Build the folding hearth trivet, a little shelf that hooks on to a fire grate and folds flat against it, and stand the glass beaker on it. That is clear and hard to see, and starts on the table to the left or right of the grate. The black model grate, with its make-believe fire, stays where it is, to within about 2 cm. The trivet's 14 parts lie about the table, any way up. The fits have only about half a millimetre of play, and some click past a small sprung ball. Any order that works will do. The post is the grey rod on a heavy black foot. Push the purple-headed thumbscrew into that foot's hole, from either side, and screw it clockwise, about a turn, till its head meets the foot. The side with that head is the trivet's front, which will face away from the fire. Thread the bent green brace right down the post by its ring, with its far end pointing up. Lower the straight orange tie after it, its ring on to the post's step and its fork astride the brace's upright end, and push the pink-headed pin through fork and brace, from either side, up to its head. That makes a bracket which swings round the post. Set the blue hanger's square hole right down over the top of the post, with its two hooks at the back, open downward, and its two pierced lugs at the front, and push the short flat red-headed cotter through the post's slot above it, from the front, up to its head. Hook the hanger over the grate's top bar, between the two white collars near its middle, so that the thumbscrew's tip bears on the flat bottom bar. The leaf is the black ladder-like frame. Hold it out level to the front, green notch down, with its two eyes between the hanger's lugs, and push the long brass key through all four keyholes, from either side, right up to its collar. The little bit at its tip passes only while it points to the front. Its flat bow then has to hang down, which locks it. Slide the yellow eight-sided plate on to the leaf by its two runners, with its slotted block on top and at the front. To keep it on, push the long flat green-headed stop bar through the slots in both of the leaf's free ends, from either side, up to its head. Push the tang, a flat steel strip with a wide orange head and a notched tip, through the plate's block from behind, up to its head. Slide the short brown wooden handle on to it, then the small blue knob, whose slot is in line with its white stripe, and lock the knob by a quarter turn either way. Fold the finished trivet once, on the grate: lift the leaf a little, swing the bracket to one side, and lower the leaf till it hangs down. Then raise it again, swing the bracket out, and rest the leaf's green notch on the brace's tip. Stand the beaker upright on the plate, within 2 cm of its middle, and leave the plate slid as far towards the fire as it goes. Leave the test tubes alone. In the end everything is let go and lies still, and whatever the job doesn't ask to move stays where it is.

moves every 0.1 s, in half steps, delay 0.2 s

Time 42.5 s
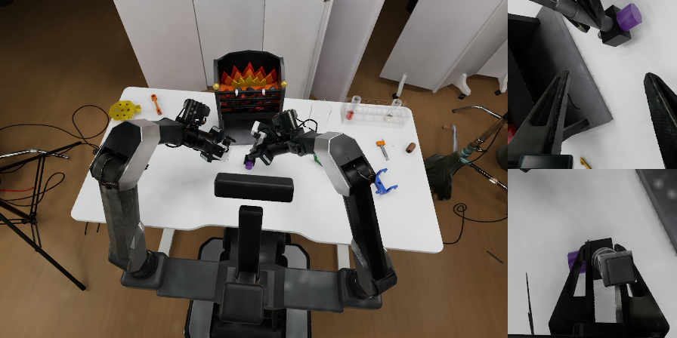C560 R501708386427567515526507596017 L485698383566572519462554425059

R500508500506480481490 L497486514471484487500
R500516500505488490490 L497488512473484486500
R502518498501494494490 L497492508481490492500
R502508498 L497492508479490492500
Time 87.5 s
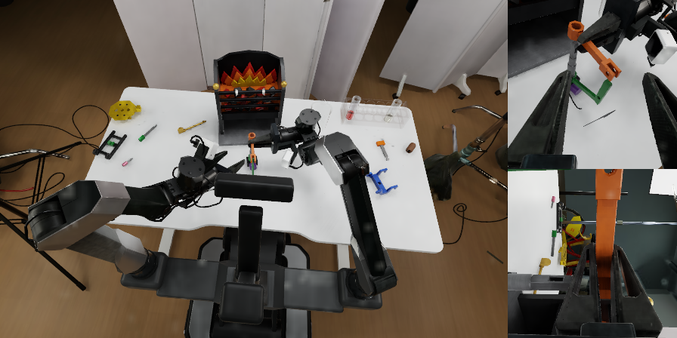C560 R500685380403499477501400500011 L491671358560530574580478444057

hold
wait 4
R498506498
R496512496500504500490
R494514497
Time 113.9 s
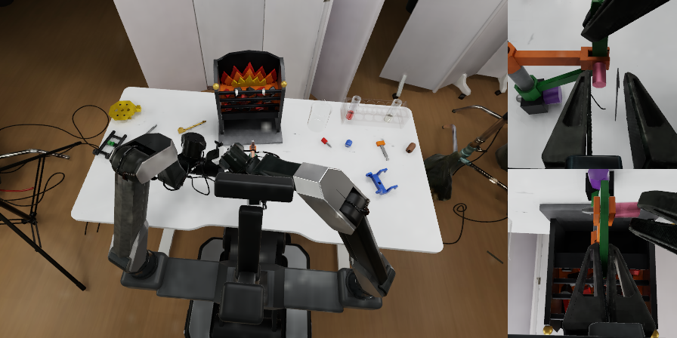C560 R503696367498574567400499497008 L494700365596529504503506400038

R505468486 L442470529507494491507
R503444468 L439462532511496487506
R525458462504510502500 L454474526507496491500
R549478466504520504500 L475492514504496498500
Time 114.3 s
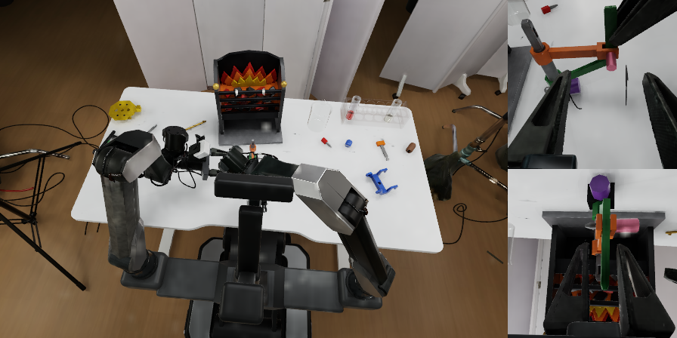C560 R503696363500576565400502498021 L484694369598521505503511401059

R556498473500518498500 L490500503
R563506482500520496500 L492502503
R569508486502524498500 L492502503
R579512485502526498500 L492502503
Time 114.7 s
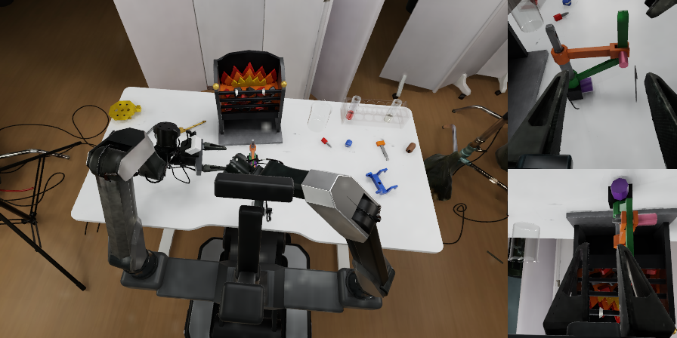C560 R513695356508576565401500512021 L482692370598519507504514401060

R554502493502518500500 L492502501
R556502495504518500500 L494500501
R568504496506524499500
R582508493504528498500
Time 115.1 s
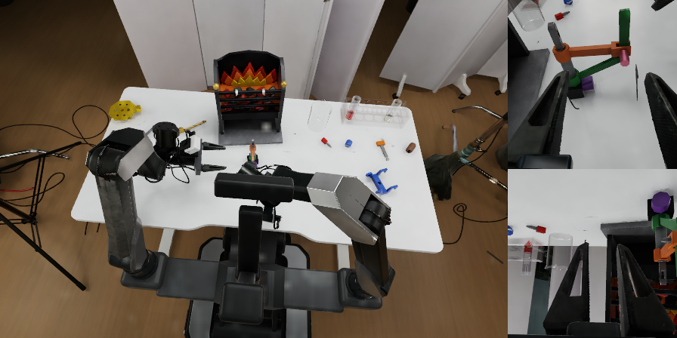C560 R522698354516576563403501524021 L481692371598519507505514401060

R582508495506528497500
R582508497506528497500
R580508497506528497500
R580506501508528497500
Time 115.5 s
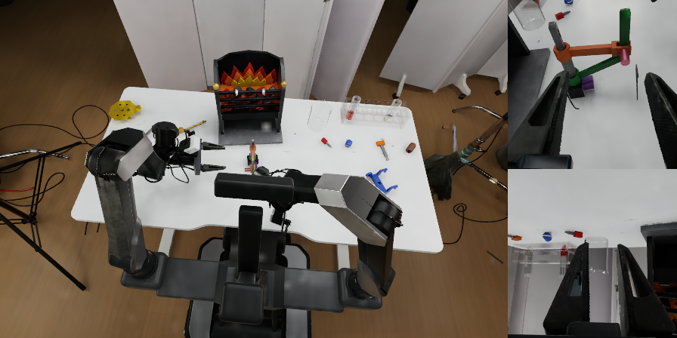C560 R538702351530574560410502543021 L481692371598519508505514401060

R583506503508528497500
R581506503506528497500
R581506503506528497500
R583506505508528497500
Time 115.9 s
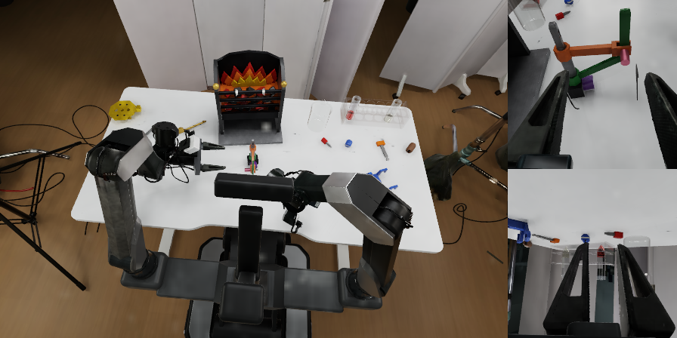C560 R551705351541573556418502557021 L481692371598519508505514401060

R581504505508528497500
R579506505508528495500
R581506505508528495500
R579506505506528497500
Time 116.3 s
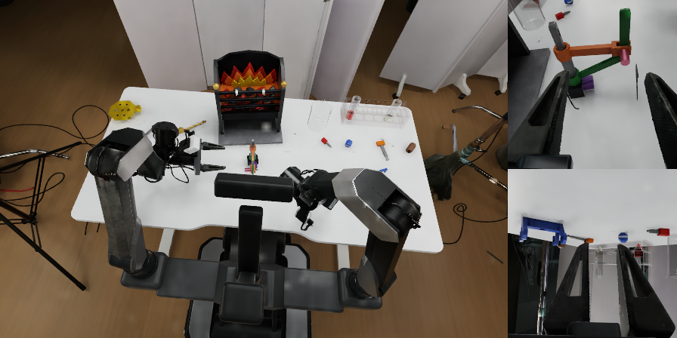C560 R567708351553570549431501572021 L481692371598519508505514401060

R579506505504528498500
R581508507506530495500
R581508505503528494500
R581508505504528496500
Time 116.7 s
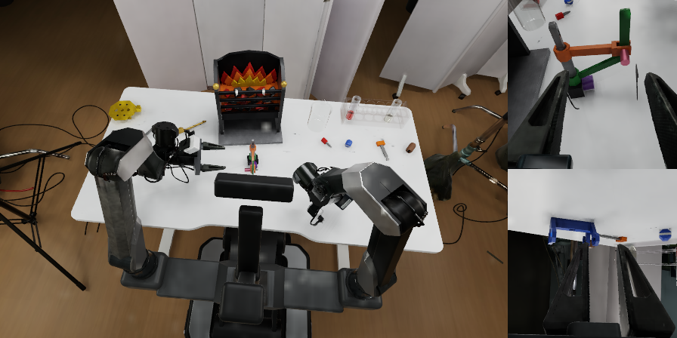C560 R581710352562568540445501583021 L481692371598519508505514401060

R577508503504526496500
R569506504504524496500
R556504501502520496500
R534500501502512496500
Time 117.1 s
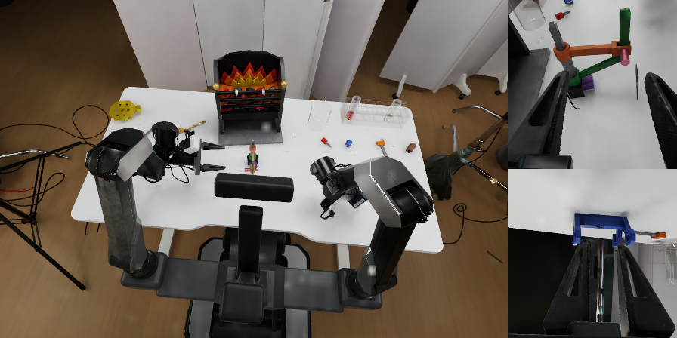C560 R594712353568566531458500591021 L481692371598519508505514401060

R528498502502510496500
R530498501502510498500
R532498501502510498500
R528498502502508498500
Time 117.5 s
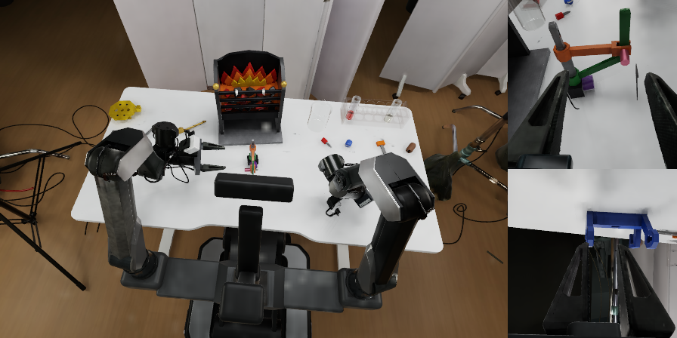C560 R598713353570566527463501593021 L481692371598519508505514401060

R524498500502508498500
R522498500502508498500
R522496500502508496500
R522496502502508496500
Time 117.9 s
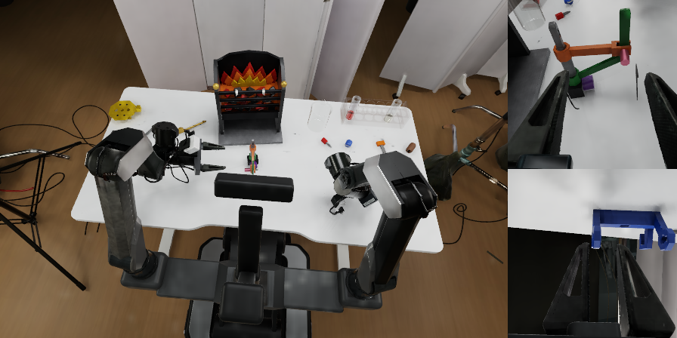C560 R602714353571566524467501595021 L481692371598519508505514401060

R518496502
R512494503
R508494501
R506494501
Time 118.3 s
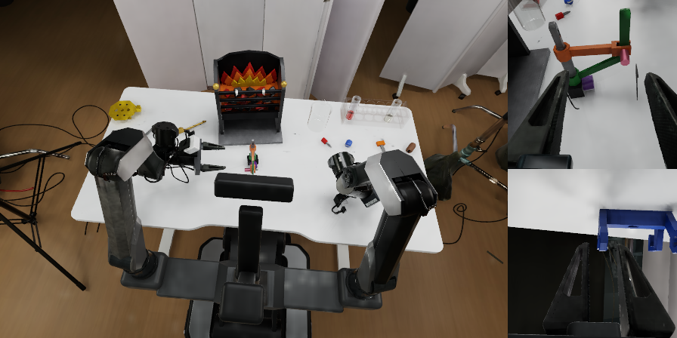C560 R604714353573565522470501595021 L481692371598519508505514401060

R506492503
R506492501
R504494502
R502496502
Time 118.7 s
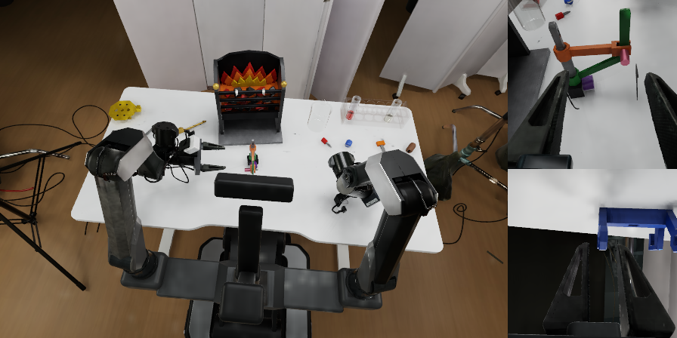C560 R604714353573565522470501595021 L481692371598519508505514401060

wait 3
R508508503
R514514505502500498500
R516516503
R510516497
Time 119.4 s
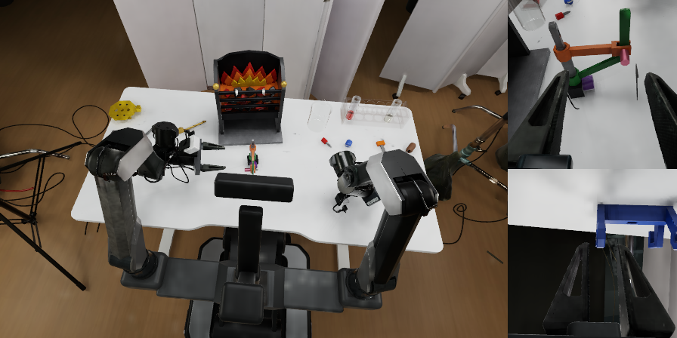C560 R606714355574564523470499595021 L481692371598519508505514401060

R510514499
R510514499
R512514499
R510514499
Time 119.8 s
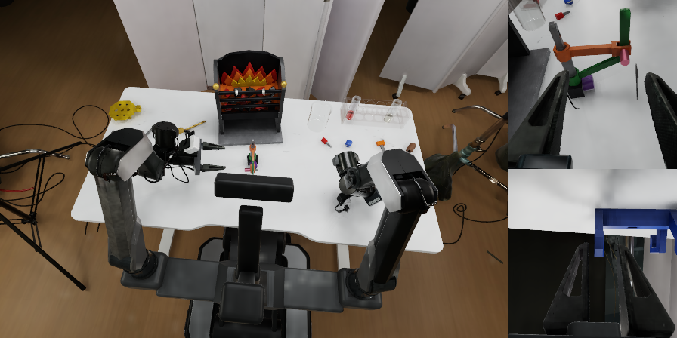C560 R608716355574563523470500596021 L481692371598519508505514401060

R508512499
R504510496
R502506496
R500504496498500502478
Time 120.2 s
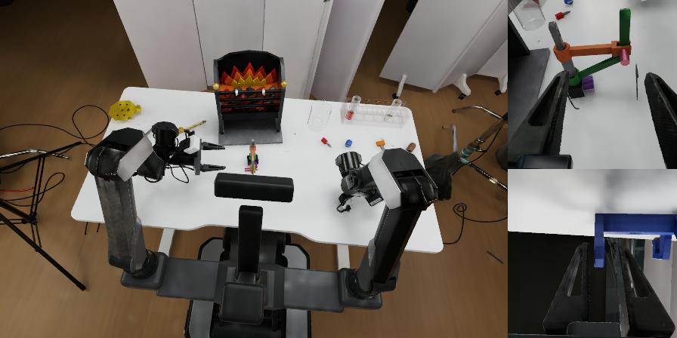C560 R609718356574563523471500596021 L481692371598519508505514401060

R500504496500500502478
R500502498500500500491
R500502496498500500494
R500502498498500500494
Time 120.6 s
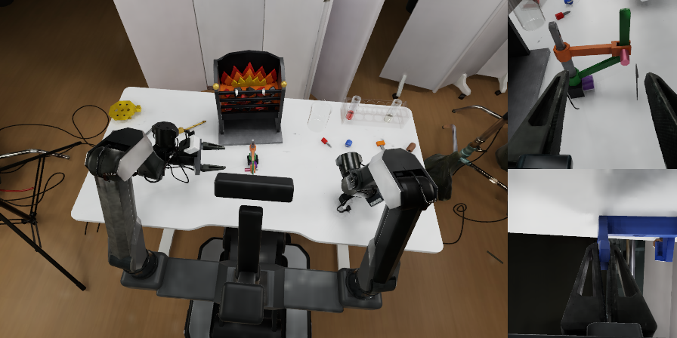C560 R610718355574563523471499596007 L481692371598519508505514401060

R500502498500500500494
hold
hold
hold
hold
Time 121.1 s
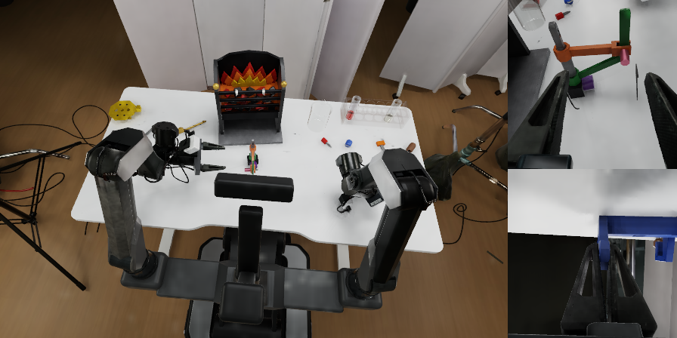C560 R610718355574563523471499596007 L481692371598519508505514401060

R487478509500494502494
R474456520500488504494
R455450534500480504494
R444448547506474503494
R442458545504474504494
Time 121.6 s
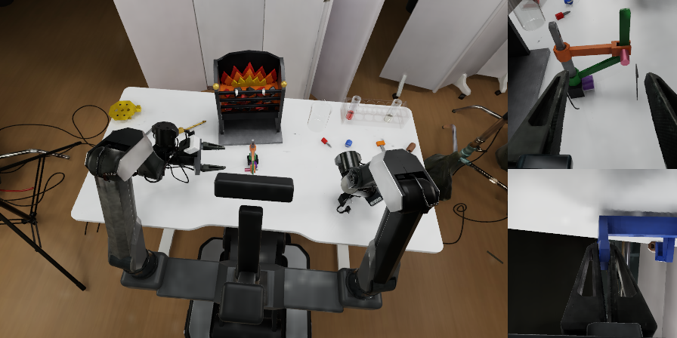C560 R604713358570566527462502593007 L481692371598519508505514401060

R441458541504474504494
R437456540502472504494
R439458538504474504494
R437458536504474504494
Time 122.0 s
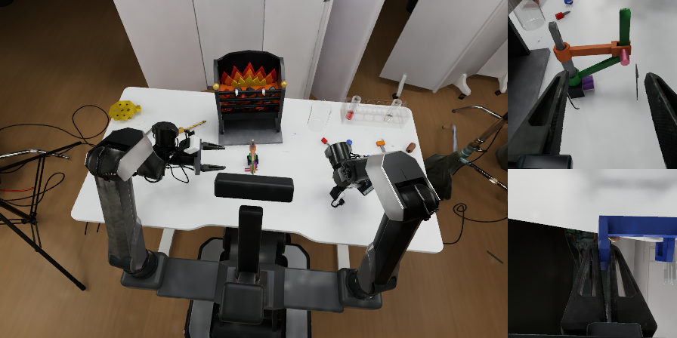C560 R594707364564568537448503585007 L481692371598519508505514401060

R433458532504472502494
R437458532504474502494
R436460530504474504494
R432460528504472504494
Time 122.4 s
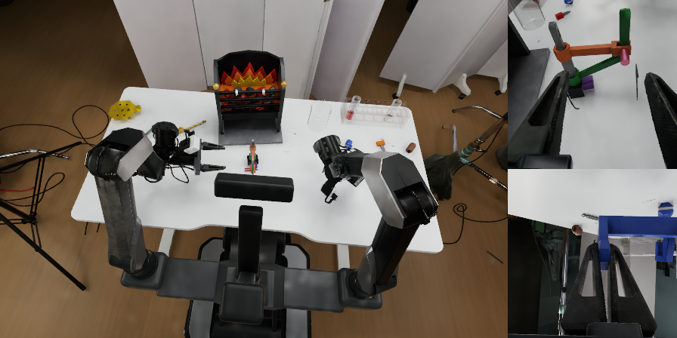C560 R581701370554569548432502573007 L481692371598519508505514401060

R436462524504474504494
R434462524504474504494
R430464524502472502494
R436468522502476502494
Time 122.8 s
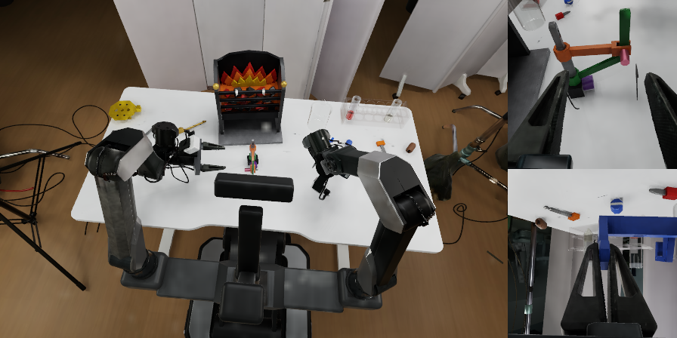C560 R569695373543570557419501559007 L481692371598519508505514401060

R434468520504476502494
R430468520504472502494
R433470518504474504494
R433470518504476504494
